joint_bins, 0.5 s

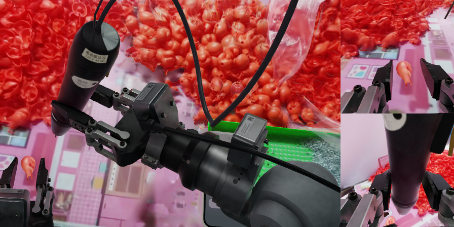R joints -14 58 -29 95 66 -18 -14, 548 158 173, 37 91 -17, 89 -40 -22, 38. L joints 51 -40 20 -124 -59 8 -67, 502 221 23, 89 15 -42, 16 -99 0, 34. Camera 291 49 704, 43 -3 -90, 13 -99 10

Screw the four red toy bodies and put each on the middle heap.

116 140 123 125 116 137 134 0 133 125 124 132 132 127 134 0
